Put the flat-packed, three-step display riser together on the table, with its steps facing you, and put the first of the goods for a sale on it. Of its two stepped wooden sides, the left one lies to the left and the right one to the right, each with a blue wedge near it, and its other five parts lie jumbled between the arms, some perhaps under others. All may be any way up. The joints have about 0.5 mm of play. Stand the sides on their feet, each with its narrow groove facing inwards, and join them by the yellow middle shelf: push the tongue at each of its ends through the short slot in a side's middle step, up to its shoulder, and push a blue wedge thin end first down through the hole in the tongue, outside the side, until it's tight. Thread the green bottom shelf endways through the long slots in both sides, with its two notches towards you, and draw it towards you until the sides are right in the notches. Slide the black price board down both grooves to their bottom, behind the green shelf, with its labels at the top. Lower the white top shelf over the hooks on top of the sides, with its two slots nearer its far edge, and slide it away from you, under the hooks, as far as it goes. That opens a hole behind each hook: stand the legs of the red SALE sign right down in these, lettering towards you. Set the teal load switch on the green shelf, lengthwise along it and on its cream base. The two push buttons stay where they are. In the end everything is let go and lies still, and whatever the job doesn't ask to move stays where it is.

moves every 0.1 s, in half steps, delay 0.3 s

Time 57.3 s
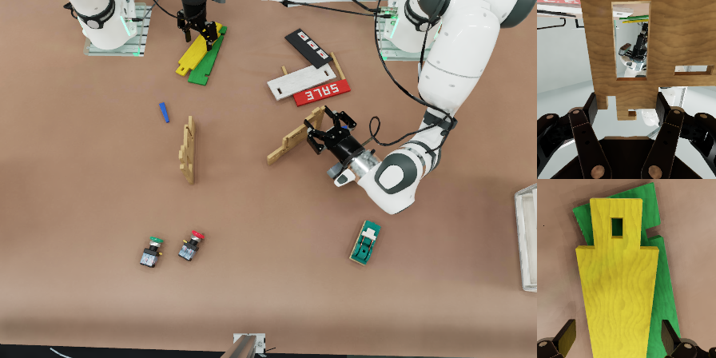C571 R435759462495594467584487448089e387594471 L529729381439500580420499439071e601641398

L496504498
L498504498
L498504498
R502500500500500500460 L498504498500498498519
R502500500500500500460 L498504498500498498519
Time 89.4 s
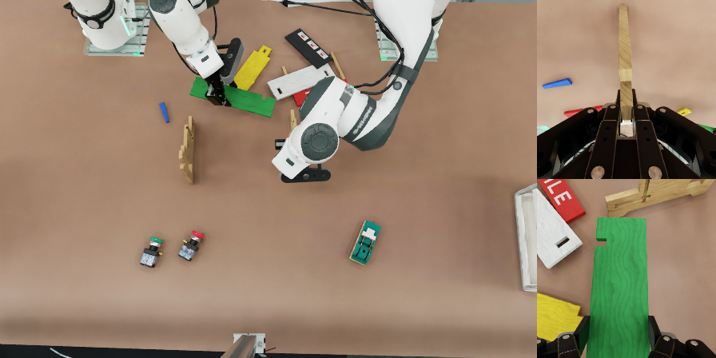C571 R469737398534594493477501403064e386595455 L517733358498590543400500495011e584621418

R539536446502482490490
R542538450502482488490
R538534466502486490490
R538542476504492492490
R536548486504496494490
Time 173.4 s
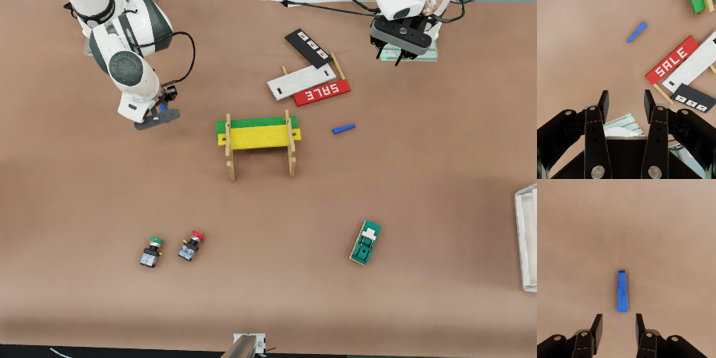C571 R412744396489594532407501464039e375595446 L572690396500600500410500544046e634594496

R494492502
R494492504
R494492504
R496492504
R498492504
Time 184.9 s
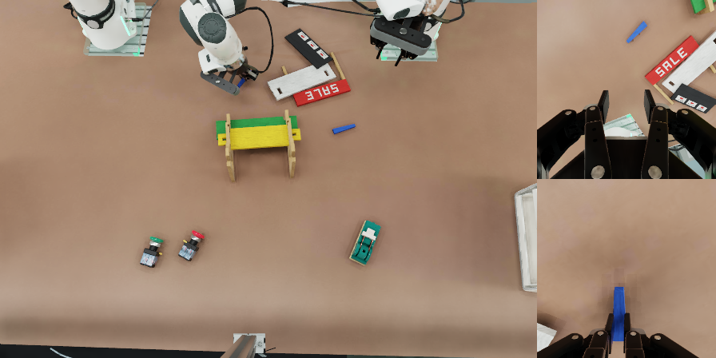C571 R477755431514595528414498551013e399604447 L572690396500600500410500544046e634594496

R530520498504502492490
R528520498502500492490
R528516498502500492490
R528516498502500492490
R528514498504500492490
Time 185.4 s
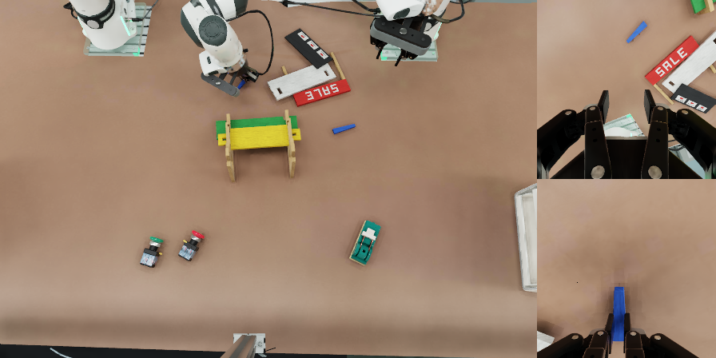C571 R477758431514595528414498552013e400606446 L572690396500600500410500544046e634594496

R526514498504500492490
R522514498502500494490
R516512496
R508506496
R504504498
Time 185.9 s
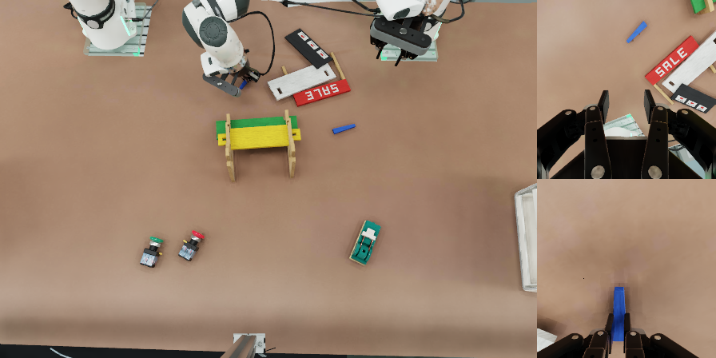C571 R479759431516594529414499551013e401606445 L572690396500600500410500544046e634594496

hold
R498504500
R498504500
R498504500500500500520
R498504500500500500520
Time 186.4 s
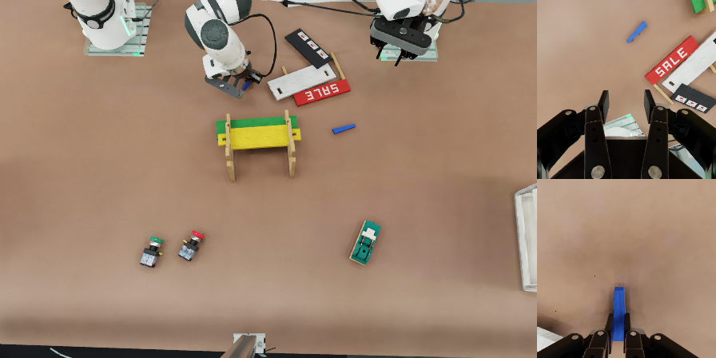C571 R481759431518594529414500552013e402608444 L572690396500600500410500544046e634594496

R498504500500500500520
R498502500500500502509
hold
hold
hold
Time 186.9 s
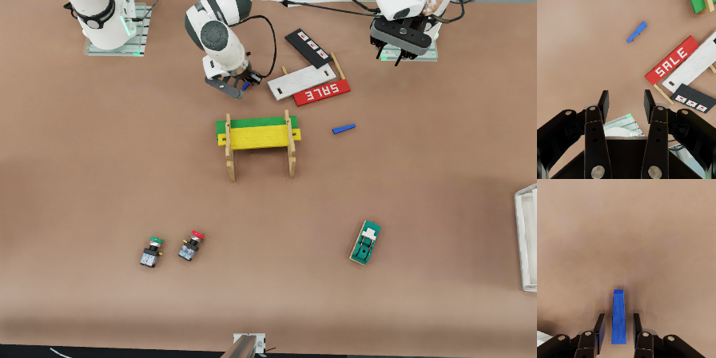C571 R480760430518594529414500552033e402608444 L572690396500600500410500544046e634594496

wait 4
R498452502
R498408502
R500398504488500508500
R498400508476500514500
R496430520462500520508
R496464532454500524508
R492488536452502528508
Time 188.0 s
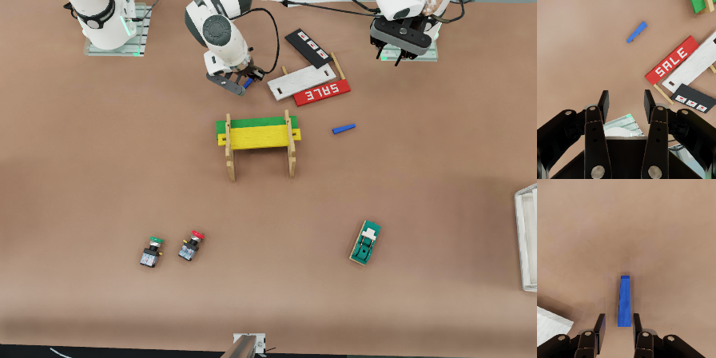C571 R483753430516594528414499551033e400605447 L572690396500600500410500544046e634594496

R494500532450502526500
R498502524450502526500
R502500516450502526500
R510500510450500526500
R518504508450500526500
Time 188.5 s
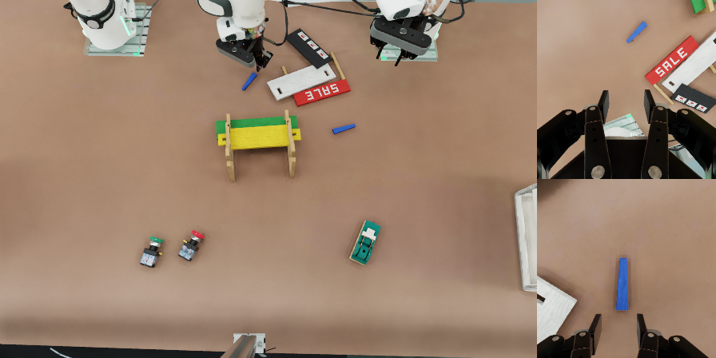C571 R484747435501600504414499551041e400602458 L572690396500600500410500544046e634594496

R522508508448500526500
R526512506448500526500
R524510500462500518500
R524510498464500516500
R522506494464500516500
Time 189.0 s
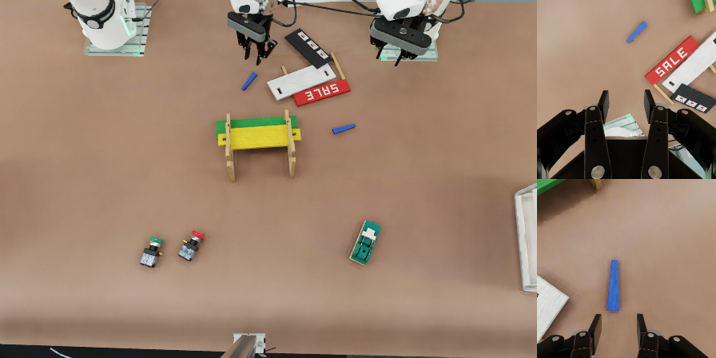C571 R483747440481594472414498552041e406605469 L572690396500600500410500544046e634594496

R518502492464500516500
R520500498464498516500
R522502502462498518500
R522502502462498516500
R522502498470498510500
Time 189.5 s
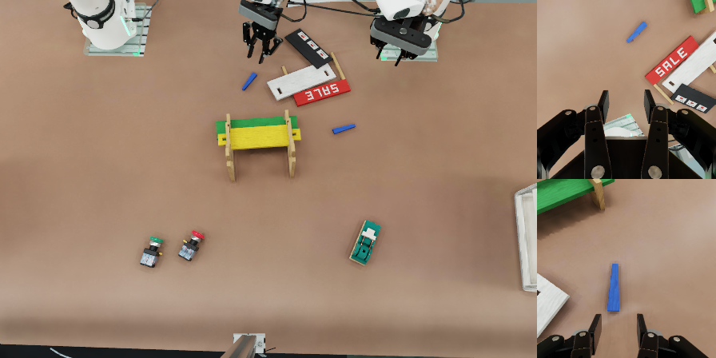C571 R485749442470584455415498552041e415612476 L572690396500600500410500544046e634594496

R522502494480498504500
R516498488488498500500
R512492484492498500500
R508490486494498498500
R508490490494496498500
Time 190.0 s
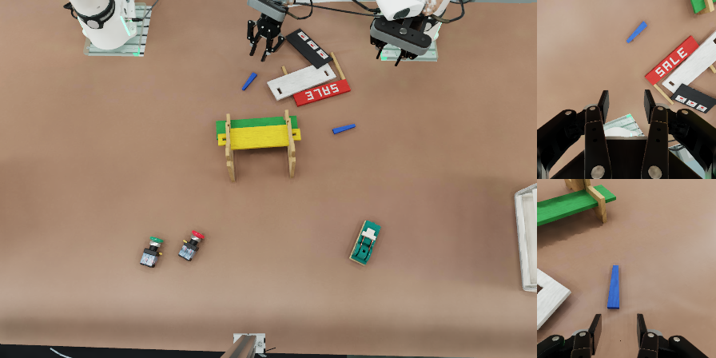C571 R487750445462572442415498552041e422620483 L572690396500600500410500544046e634594496

R506494494
R502496498
hold
hold
hold
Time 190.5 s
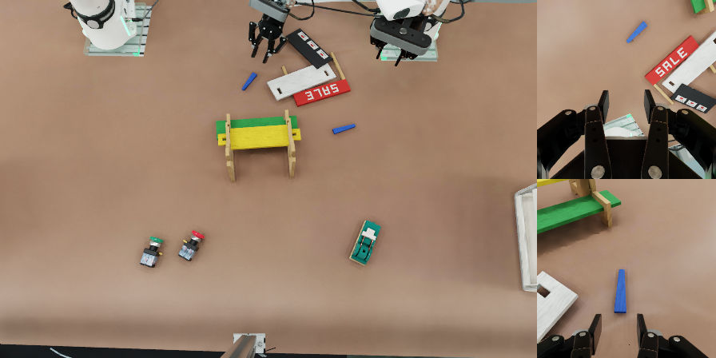C571 R488749443463571440414499552041e422621483 L572690396500600500410500544046e634594496

hold
hold
hold
hold
hold
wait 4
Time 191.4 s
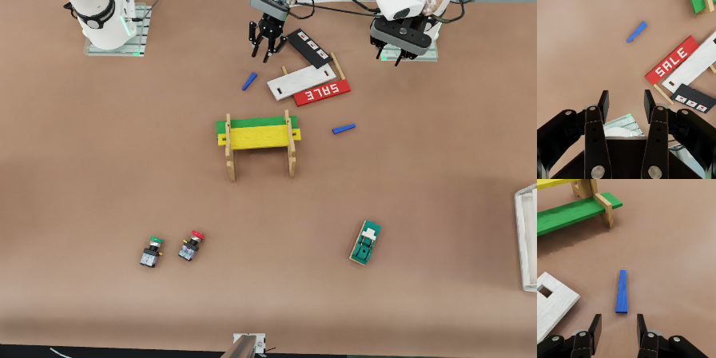C571 R488749443464570439414500551041e422621484 L572690396500600500410500544046e634594496

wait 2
R494514490
R488526480502502500500
R484536472
R484538470
R488536472
R492532478
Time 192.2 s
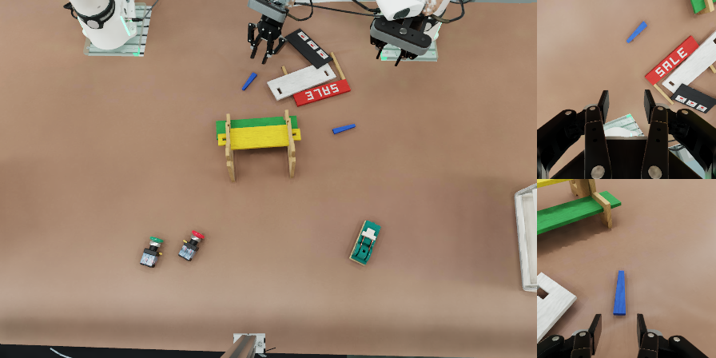C571 R487750442464570439414500551041e422621484 L572690396500600500410500544046e634594496

R496524484
R498520486
R498520486
R500518488
R500518488
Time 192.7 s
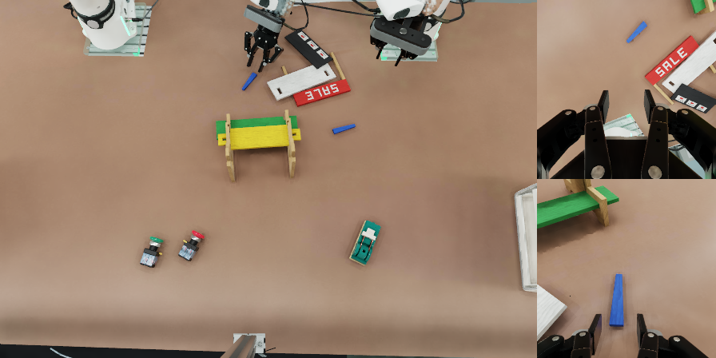C571 R484755438463570440415500552041e423622482 L572690396500600500410500544046e634594496

R500518488
R500516488
R500514490
R502512492
R504510494e506510504
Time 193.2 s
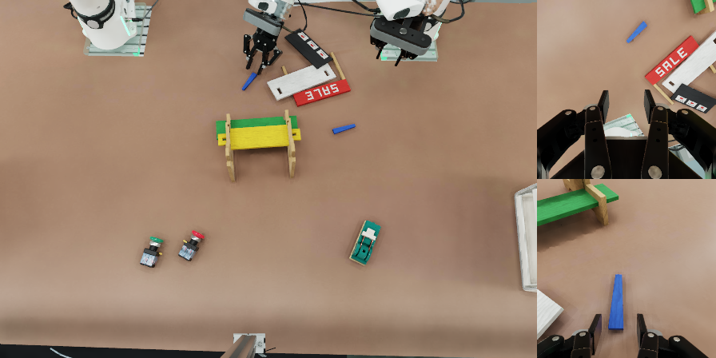C571 R483757437463570439414500552041e424623482 L572690396500600500410500544046e634594496

R504510494
R504510494
R502508498
R502506504
R502502506
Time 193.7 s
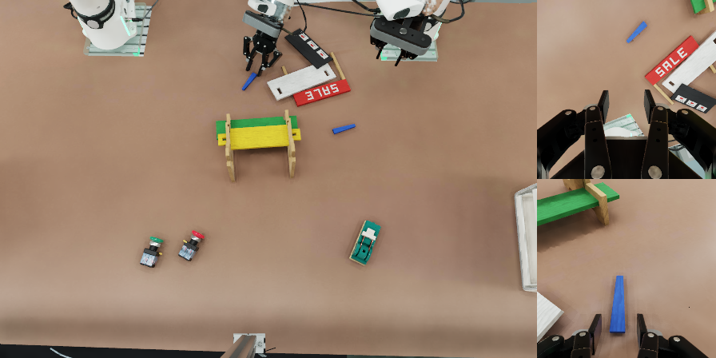C571 R483758435463571440415500552041e424623482 L572690396500600500410500544046e634594496

R502500506
R502498504
hold
hold
hold
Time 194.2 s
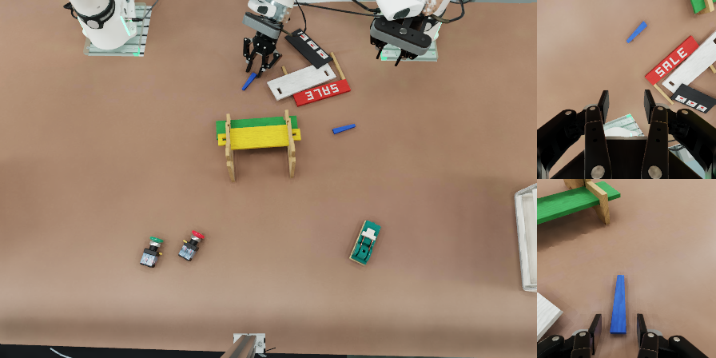C571 R483758435464570439414500551041e424624482 L572690396500600500410500544046e634594496

hold
hold
hold
hold
hold
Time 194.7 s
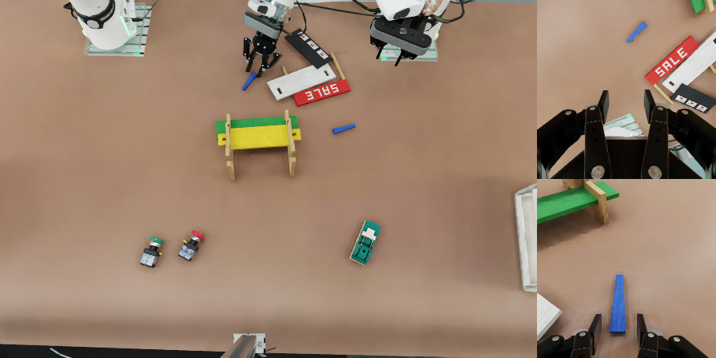C571 R483758435463571440415500552041e424624483 L572690396500600500410500544046e634594496

hold
hold
R500500500500502500460
R500500500500502500460
R500500500500502500461
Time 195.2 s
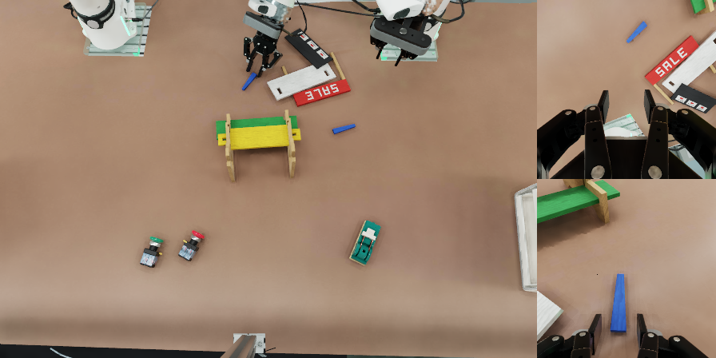C571 R483758435463571440415500552041e424624483 L572690396500600500410500544046e634594496

R500500498498500502478
R498502498498500502484
R500502500498500502483
R500500500500500500483
hold
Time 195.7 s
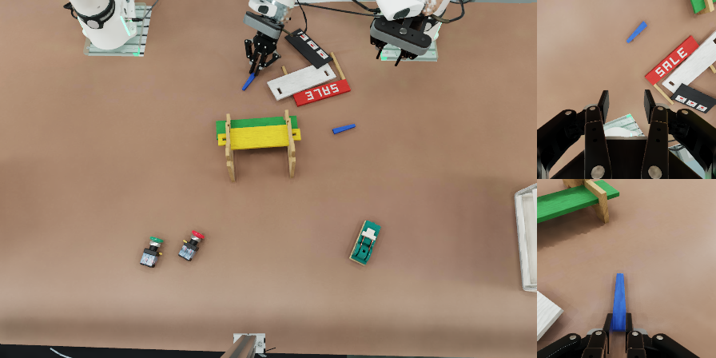C571 R483758435463571440415500552017e424624483 L572690396500600500410500544046e634594496

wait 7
R500460500502498502490
R500420498504494504490
R498412492510484512490
R494412486514474520490
R490430480518466526490
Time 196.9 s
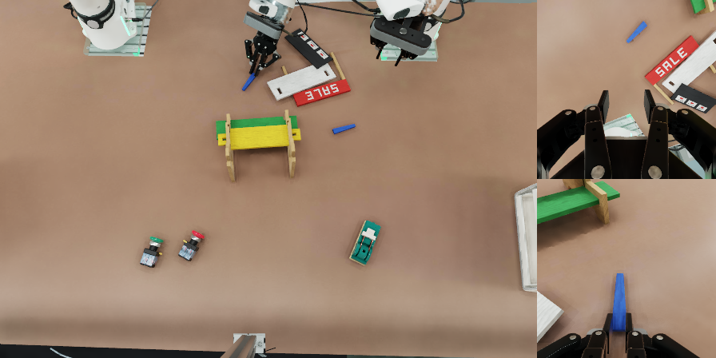C571 R484758435462570440415499552017e424624483 L572690396500600500410500544046e634594496

R482448476520462528490
R478460472520460530490
R478462472520458530490
R482458472520456530490
R484456472520454530490
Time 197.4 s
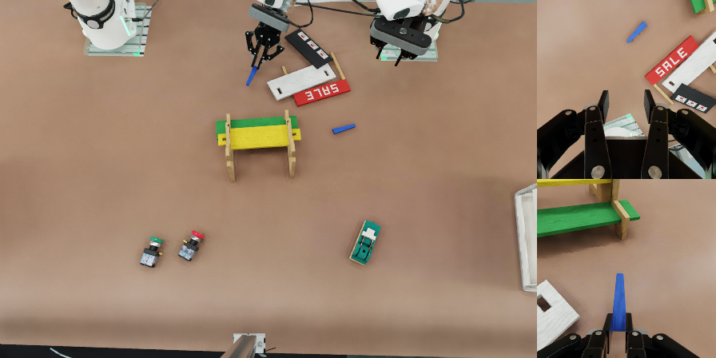C571 R486747434463572441409485538017e420618481 L572690396500600500410500544046e634594496

R484454472518454530490
R482452472518454530490
R482454472518454530490
R482454472518452528490
R482454470516452528490
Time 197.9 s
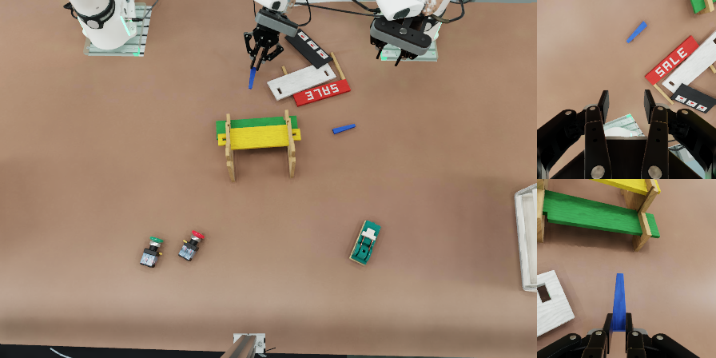C571 R485742429464574443408460507017e417614476 L572690396500600500410500544046e634594496

R480454470516452528490
R480456470516452528490
R482456470518452528490
R482458470518452526490
R484458470518452526490
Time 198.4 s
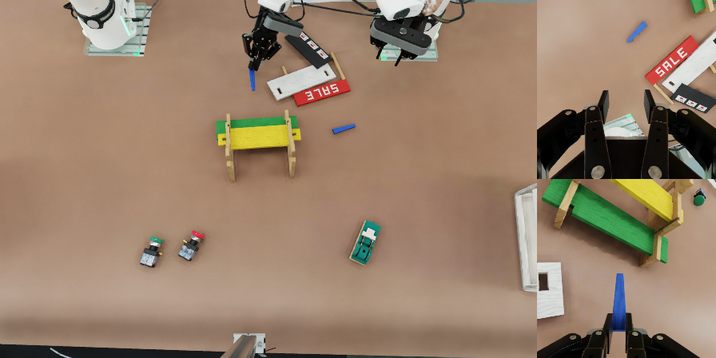C571 R484737425465575444418446479017e414611473 L572690396500600500410500544046e634594496

R484458470516450526490
R484460470516450524490
R484460470516450524490
R484462468516450524490
R484462468516448524490
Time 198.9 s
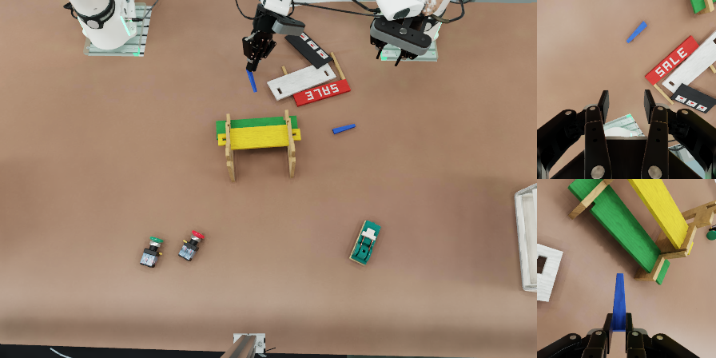C571 R483731420466577445442437448017e410607470 L572690396500600500410500544046e634594496

R484462468516448524490
R484462468516448524490
R484462468514448522490
R484462468514448522490
R482464468514448522490
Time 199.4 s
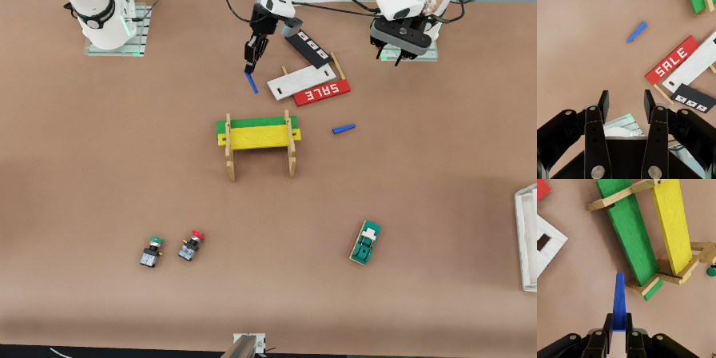C571 R482727415469578446468438428017e406605467 L572690396500600500410500544046e634594496

R480464466514448522490
R480464466512448522490
R482470476508460514490
R486478486502474506490
R488484494498486500490
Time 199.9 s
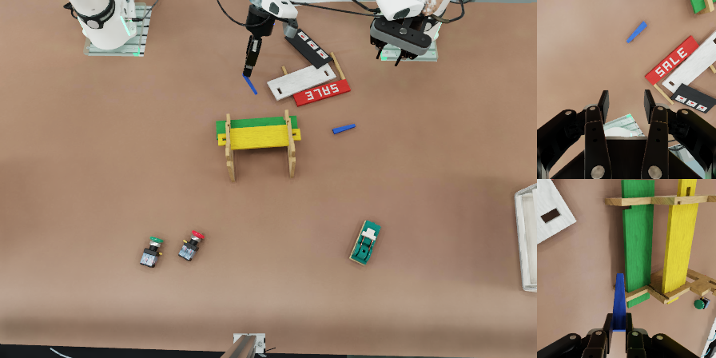C571 R480721409472580447505446416017e401601465 L572690396500600500410500544046e634594496

R490488498496490500490
R492490498496492498490
R492488496496492498490
R492490498496496498490
R492490498
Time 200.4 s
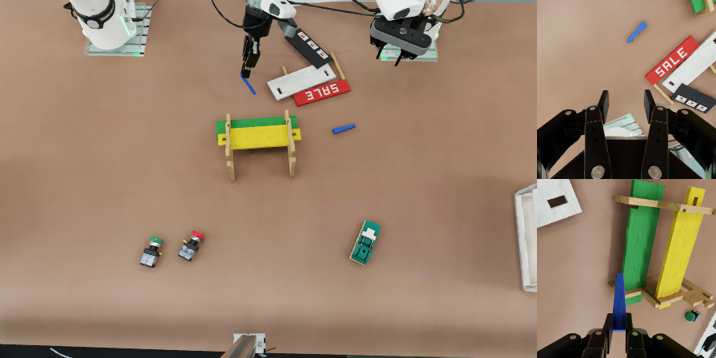C571 R480720406474581447517450415017e399600464 L572690396500600500410500544046e634594496

R494494500
hold
hold
R502504500
R504504500
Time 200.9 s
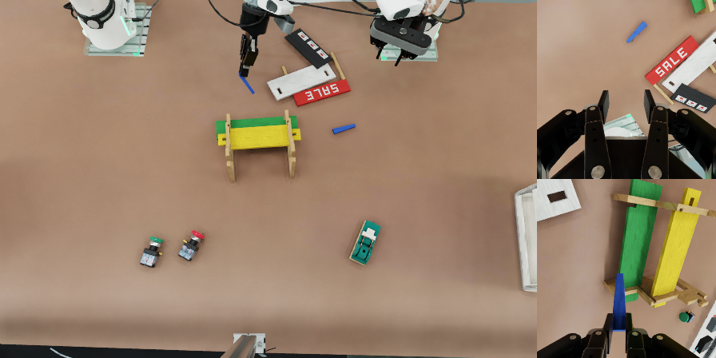C571 R478718406476580446520449416017e396599464 L572690396500600500410500544046e634594496

R504504498
R504504498
R504504498
R504504498
R504504498
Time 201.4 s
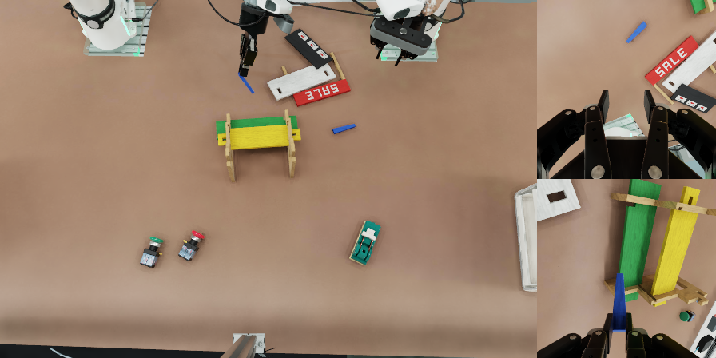C571 R478718406476580445519449416017e396598464 L572690396500600500410500544046e634594496

R504504498
R504504498
R504504498
R504502498
R504500498
R506498498
R506498498
R502490488506486508490
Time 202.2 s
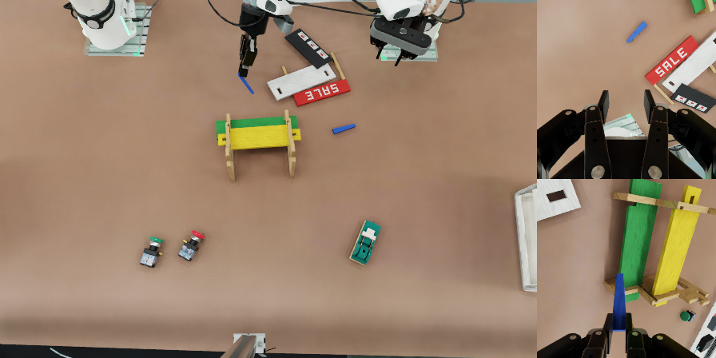C571 R478718406476580445518449416017e396598464 L572690396500600500410500544046e634594496

R498486480510470516490
R492480470514458522490
R488476462516452524490
R482470462516448524490
R478464462516446524490
